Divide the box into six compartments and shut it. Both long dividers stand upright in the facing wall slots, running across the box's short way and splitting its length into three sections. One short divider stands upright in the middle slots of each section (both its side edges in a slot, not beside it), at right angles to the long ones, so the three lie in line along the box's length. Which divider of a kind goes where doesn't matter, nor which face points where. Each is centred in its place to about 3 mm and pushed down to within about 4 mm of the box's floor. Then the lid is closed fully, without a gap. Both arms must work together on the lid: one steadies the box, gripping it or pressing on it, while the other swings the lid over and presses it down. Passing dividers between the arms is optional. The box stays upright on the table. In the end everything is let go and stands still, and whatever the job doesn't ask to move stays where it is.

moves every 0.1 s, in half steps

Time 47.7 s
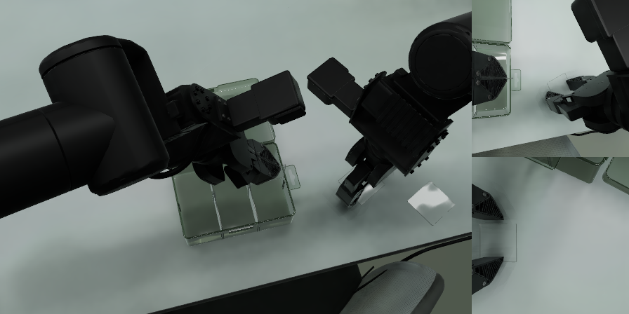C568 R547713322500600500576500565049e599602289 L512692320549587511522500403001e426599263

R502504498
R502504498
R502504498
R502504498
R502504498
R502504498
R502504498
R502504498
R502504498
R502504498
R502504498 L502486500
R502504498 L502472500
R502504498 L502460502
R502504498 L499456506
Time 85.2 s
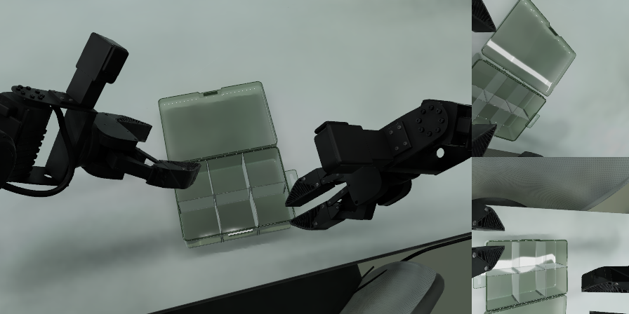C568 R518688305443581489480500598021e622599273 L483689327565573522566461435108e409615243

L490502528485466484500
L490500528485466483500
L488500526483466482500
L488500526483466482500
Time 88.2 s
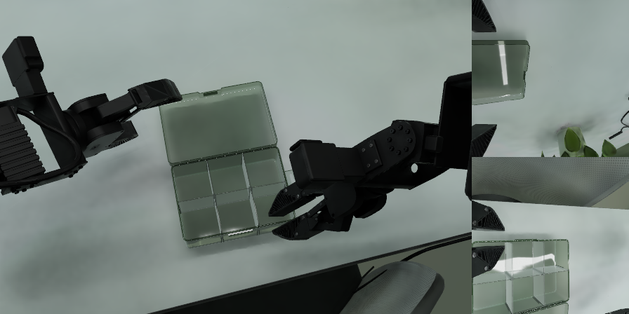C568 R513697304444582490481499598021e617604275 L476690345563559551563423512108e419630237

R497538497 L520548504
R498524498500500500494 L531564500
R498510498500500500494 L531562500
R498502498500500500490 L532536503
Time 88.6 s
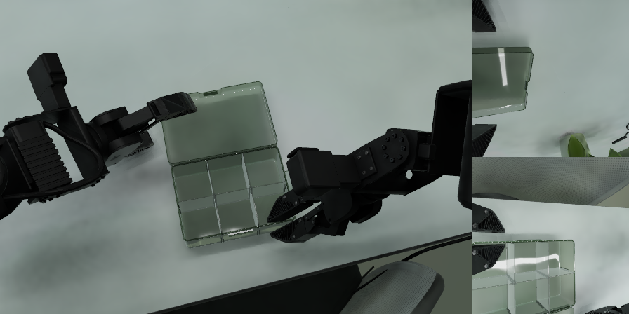C568 R513701304444582490481499598015e616606275 L481700345563559551563423512108e424632240

R500502498500500500491 L536512506
R500502498500500500492 L534498511
R500502498500500500495 L534496511
R500500500500500500495 L524484520
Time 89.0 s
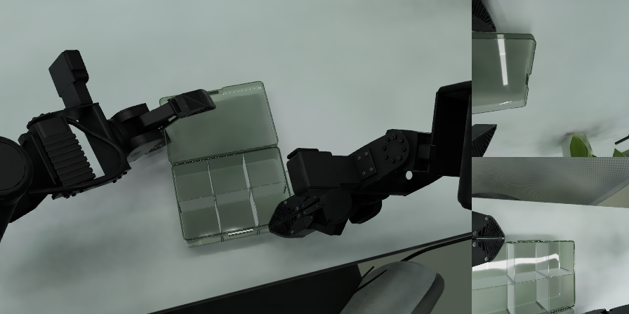C568 R513701303444582490481499598002e616606275 L487701347563559551563423512108e428633241

L518470528
L513450527
L508438520
R498500500500498500504 L507432506
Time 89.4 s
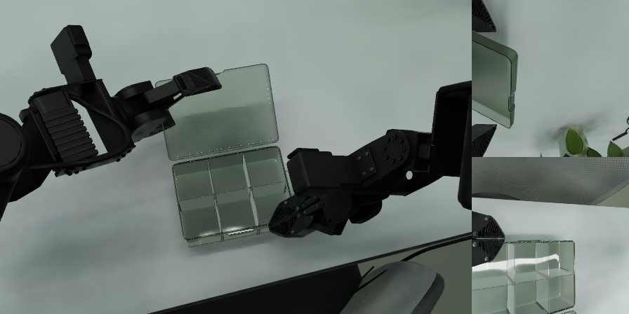C568 R513701303444582490481499598002e616606275 L489692351562560551563423513108e428631244

L506434493
L507440479
L509448469
L511456459
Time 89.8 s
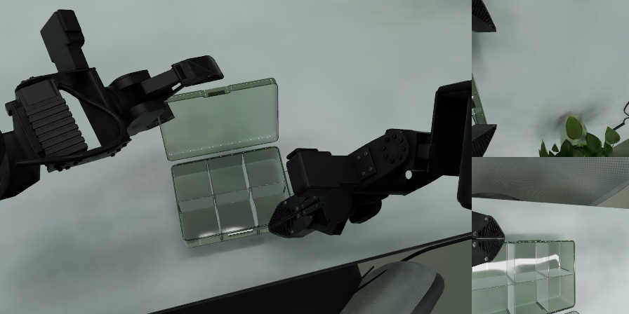C568 R512701303444582489481499598002e616606275 L490680347562559551563423513108e424632239

L512462453
L510474451
L510480453
L510490453
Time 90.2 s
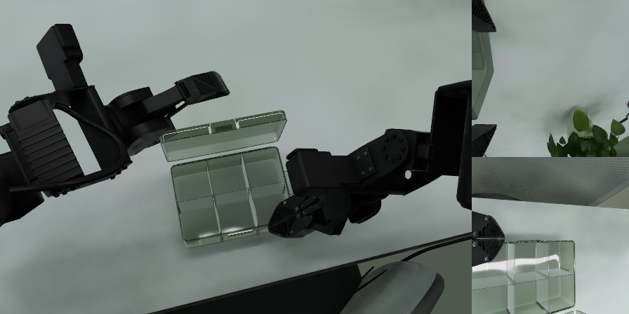C568 R512701303444582489480499598002e616606276 L492675338563559551563423512108e421635231

L510492453
R500498500500500500514 L511492478
R500496500500500500511 L511488504e515506507
R502474500500502500509 L513484517e519504518
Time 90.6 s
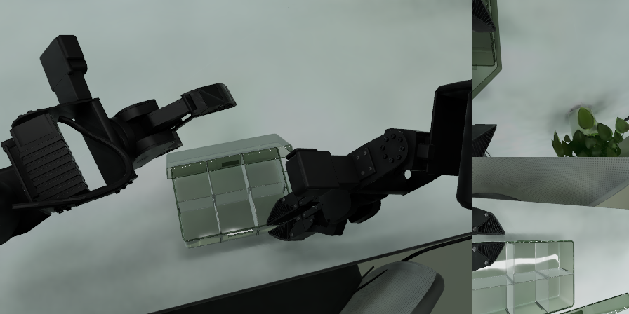C568 R512700303444582489480500598011e616606275 L494673334563559551563423512108e421637228

R502452500 L513484517
R519456514500500502500 L512488513
R538474524501500506500 L514488511
R558494535501502506495 L515492505
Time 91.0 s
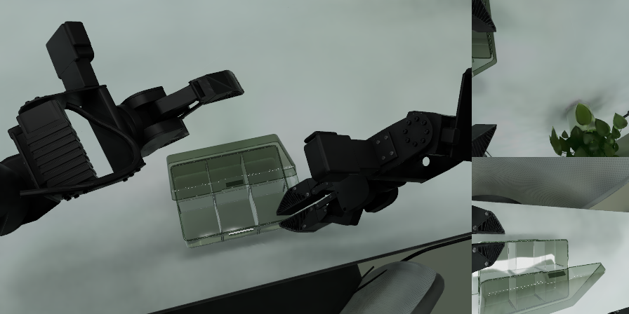C568 R517693305441580488480499598011e620602273 L497670336563559551563423512108e423637230

R564504534499502504495 L518494502
R547528527 L519496498
R531546517500502502500e499526487 L522496494
R508556502e487538495 L521498490
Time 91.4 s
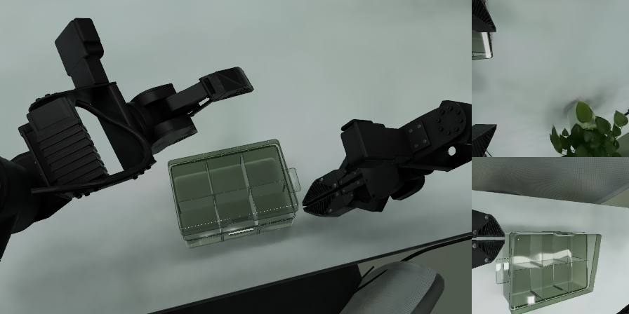C568 R524698310440579489480499598005e622603271 L499669337562559551563423512108e425638231

R495558497 L521500488
R483534494 L524508466
R483514494 L526514444
R490502498 L523526431
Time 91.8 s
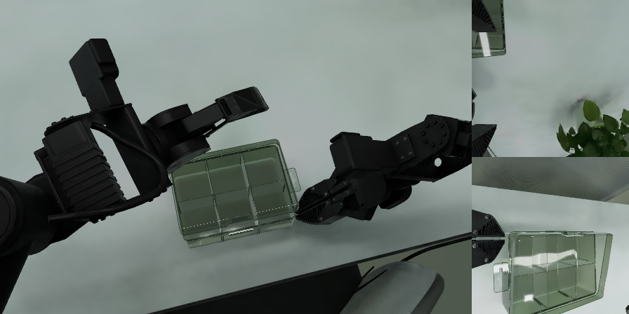C568 R522705309439579488480499598004e619608271 L504670329563559551563423512108e425641225

R496500499 L518530434
R498500500 L515538440
L513538450
L510530465
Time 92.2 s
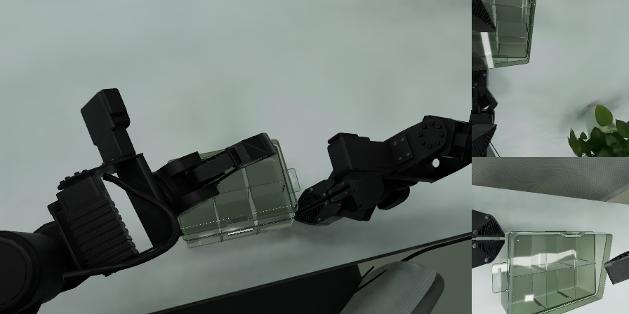C568 R522705309440579488481499598004e619608272 L506677319562559551563423512108e425644215

L508526473
L507526477
R498500500 L507528477
L506522483
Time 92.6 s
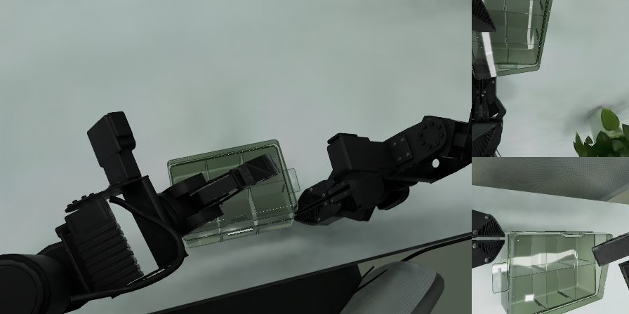C568 R521705309440579489481499598004e619608272 L507681315563559551563423512108e425645211

L505518487
R498498500 L503520486e511506488
L504516489
R498500502 L504514493
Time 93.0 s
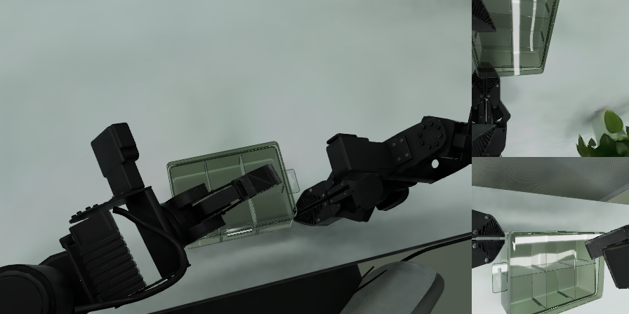C568 R521705309440579488481500598004e619608272 L507684313563559551563423512108e426646209

L501512496
R498500502 L501514496
L501514496
L501510496
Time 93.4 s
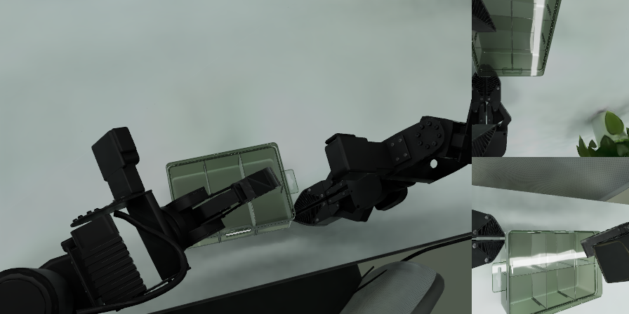C568 R521705309439579488481500598004e619608272 L507686313563559551563423512108e426646209

L503506497
L502504498
L502504498
L502504498
L502504498
L500504498
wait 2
R518496504 L498480498
R537490508 L497458497
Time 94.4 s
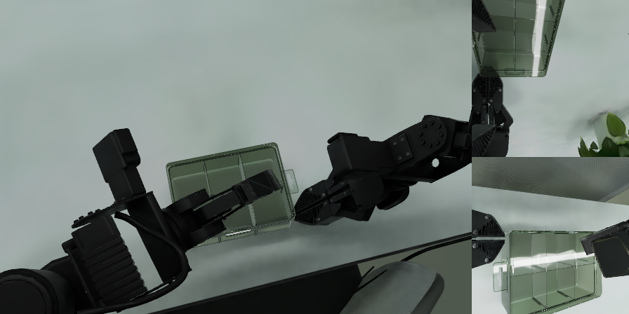C568 R522704309439579488480499598004e620607271 L508685311563560550563423513108e425645208

R560468515500500500539 L470438496
R570446519500502500539 L444430496
R571432523502502498540 L422432493
R570428519502500498540 L423434488
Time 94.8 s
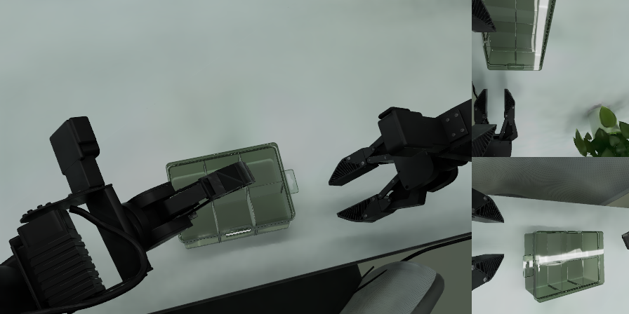C568 R534696312440579488481500598042e626600267 L499674309563559550562423513108e419642206

R540454513500500500540 L450460493
R515484507500500500540 L481482502
R500500498500500500540 L500492500
R502502498500500500528 L500494500
